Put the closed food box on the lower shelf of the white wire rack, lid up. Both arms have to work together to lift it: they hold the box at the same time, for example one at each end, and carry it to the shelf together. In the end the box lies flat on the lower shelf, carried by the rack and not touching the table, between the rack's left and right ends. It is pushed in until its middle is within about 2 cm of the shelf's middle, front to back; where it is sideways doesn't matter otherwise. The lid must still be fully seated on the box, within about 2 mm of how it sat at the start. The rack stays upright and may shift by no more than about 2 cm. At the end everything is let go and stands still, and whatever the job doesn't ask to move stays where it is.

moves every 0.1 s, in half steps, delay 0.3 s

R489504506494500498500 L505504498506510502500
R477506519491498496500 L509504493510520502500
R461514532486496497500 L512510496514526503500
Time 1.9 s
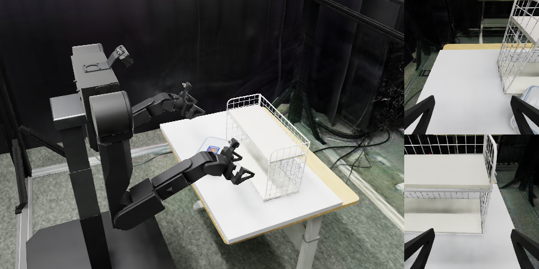C535 R545733527588536532534500406100e440746477 L502734635587537534536502407099e389745606

R454514540485496494500 L516512493516530502500
R451512543487496495500 L518514492518532503500
R452512539486496497500 L517516494518532503500
R453510542486496497500 L517514494516532502500
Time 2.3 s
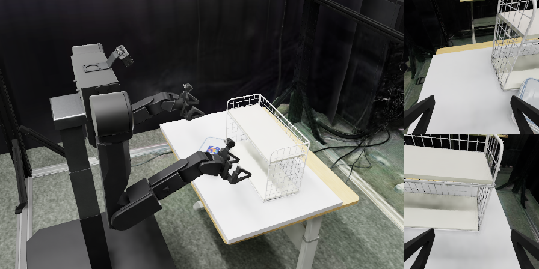C535 R541735529590535527533488406100e436746477 L504735633591535521518512402099e388742613

R454510540485496494500 L518516492516532502500
R453512542487496495500e480498501 L517514494517532500500
R452514539486496499500e484498498 L517516496517532500500
R453514542484494498491 L517518496517530500492
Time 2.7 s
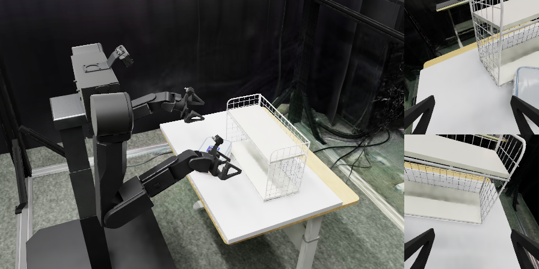C535 R533737535591534523533474409100e430746479 L508738631594534503494525403099e387737626

R456514534484498496491 L517518496518530498492
R452518539486496499488 L517518494518532498489
R453520544485496500493e490500504 L516518498518530498493
R455522538483498500489e496500499 L517516500519530497489
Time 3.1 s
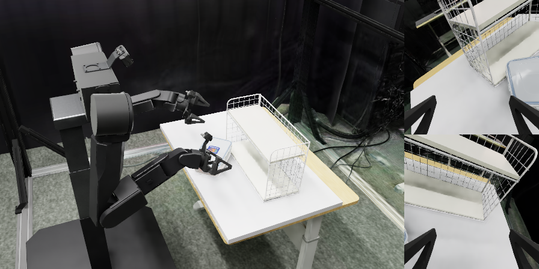C535 R525739539593532519531461413091e426746480 L511739628593533485472538412091e390731637

R455522542481494499493 L516518498517530496493
R454526533480496501489 L516518498517530496489
R454524535482498502493 L514518497517530494493
R452522539485498500489e496500509 L516516498516530493489
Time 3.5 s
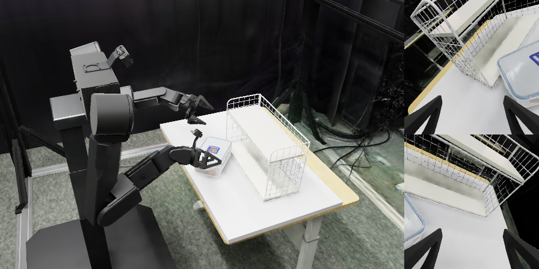C535 R517740546594530516529450418076e423746481 L514742626589532467455550426077e395725646

R454520540485498500493e505502504 L514518497516530493493
R456522541480494501495 L516518498516530493495
R459520533481496499500 L514518497514528493500
R470518522488498502500 L509514504508516497500
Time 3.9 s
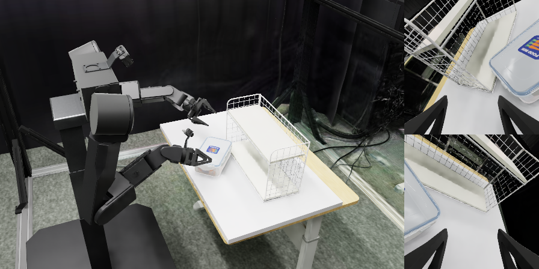C535 R508743551595530511528440425061e420746483 L517744624581531451443562446062e402719652

R471518525491498505500e512502503 L506514502505512498500
R476510523491498501500e522504500 L504510500509516495500
R477506530490494498500 L508508501509516495500
R487506516490498498500 L507504503506512496500
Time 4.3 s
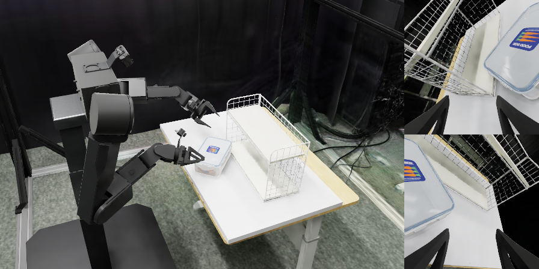C535 R502747554594532507528433431061e420746483 L519746623574531440439568460061e409715655

R486504518492498499500e520504504 L505508504505510498500
R485506516494498500500e523504501 L503510503503510497500
R490500520493496497500 L506508502503508497500
R490504513492500499500 L506506500506508496500
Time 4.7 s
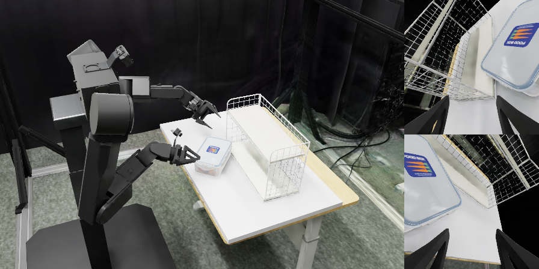C535 R498748556594532506528429436061e421746484 L520747622569531434438572470061e413713656

R490504515 L504504495503508497500
R493504512e522502500 L503502497
R496500511e522502500
R501496513
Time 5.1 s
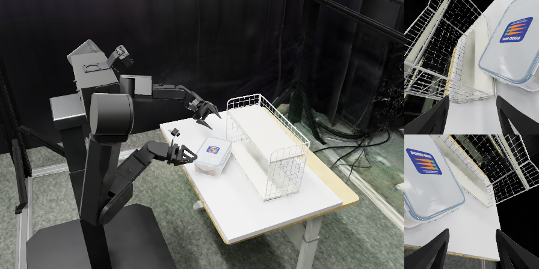C535 R497748558595531505527426439061e423746484 L521748622566532432438575475061e415712657

R504500506
R502502505
R503500503
hold
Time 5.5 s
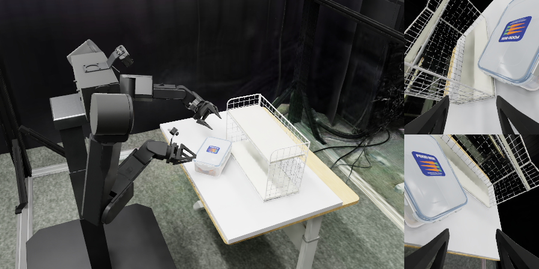C535 R496748559595531505528426438061e424746484 L521749622565532432438575476061e415711657

hold
hold
hold
R506518500484494498500 L503516493511506489500
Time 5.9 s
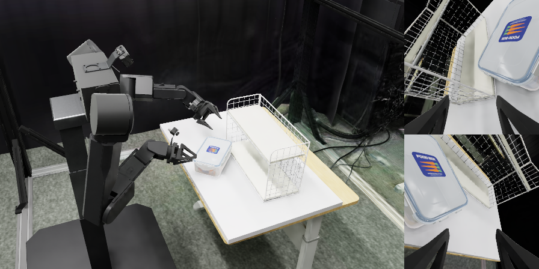C535 R496748560595531506528426439061e426746484 L521749622565532431438575476061e416711656

R513536501468488498500 L508534486520510478500
R522544500463488496500 L507548473520512478500
R523542501464490494500 L507554466521512480500
R526538506463490496500 L503554467521510480500
R526536506462488498500e552500495 L502552468521510480500
R527524508465488495500e553498497 L500544472520510482500
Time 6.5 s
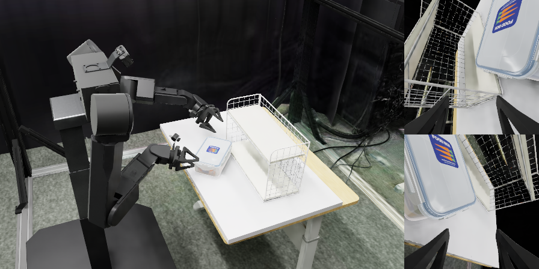C535 R500756560595531506531414460061e432747482 L524754619566531432454589496061e419713654

R527516508465488495500 L502534473521510480500
R519510512469490496500 L500524474518510481500
R516500515474490496500 L497518475515508484500
R514496519486494497500 L492514477507504492500
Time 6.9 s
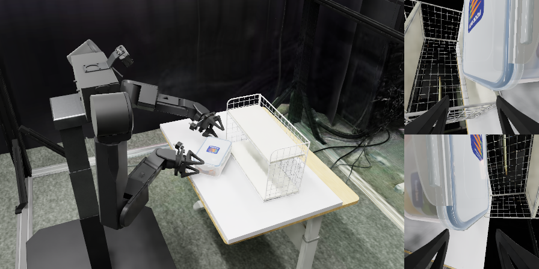C535 R505763562594532506533406488061e440747482 L526760614566531431472595516061e422716651

R512494520 L486510475
R505498519 L484508474
R502498518 L485502473
R500496517500500500495 L490500483500502500495
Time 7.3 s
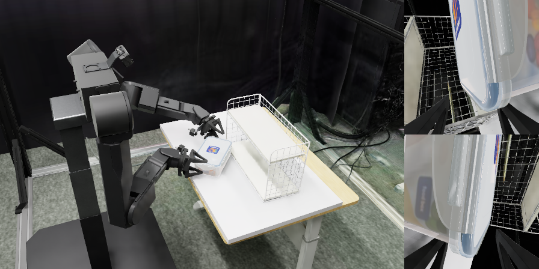C535 R508763564595531506531405501061e445746484 L526762611566532432479595523061e423717649

R497494512501500498495 L492500488500502500495
R497494507503500499492 L490502492500500500492
R496494509502500501492 L490500492500502500492
R496492509502500501492 L488502491497502501492
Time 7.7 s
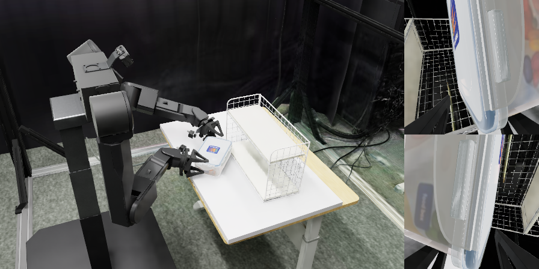C535 R508764565595531506531405502056e446746485 L526762609566532432479595523056e422718649

R496490511504500500492 L493500491498502499492
R496484509504500500492 L495490491498502499492
R497478507502498501492 L497480490498502499492
R497462507503498499492 L498464488498502499492
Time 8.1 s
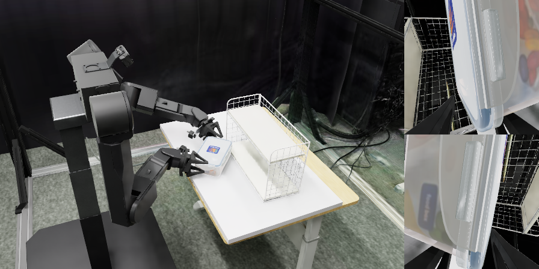C535 R508764565595532505531405503045e446746485 L525763610566532433478595524044e421718650

R500448506505500498492 L501448487497502497492
R500438506507500499492 L503436488496504494495
R501436507507500499495 L505434487498504495495
R503454508507500499506 L507452488498502495506
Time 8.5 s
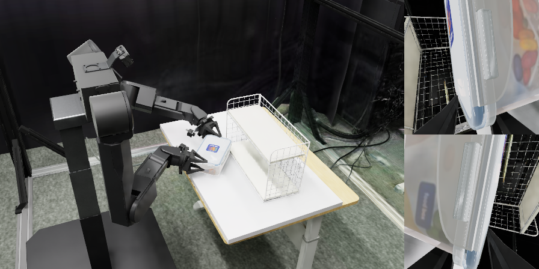C535 R507760565595532505532405505039e446747485 L524759610566534433476594524037e420716651

R507468509508500497500 L507468488498502495500
R507480509 L506480490
R505484509 L506482490497502497500
R505484509 L506484491495502496500
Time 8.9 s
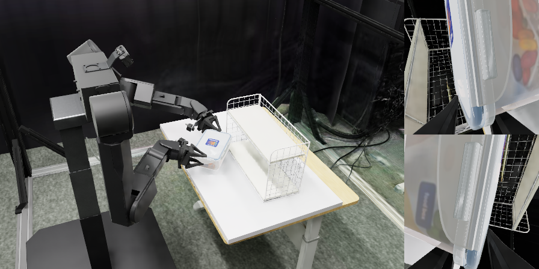C535 R507754565595532505532405504038e446746485 L524753610566534433477594525037e418714654

R505484509 L506484490495502496500
R505486509 L504488491
R503488508 L504490489
R503488508 L504490491
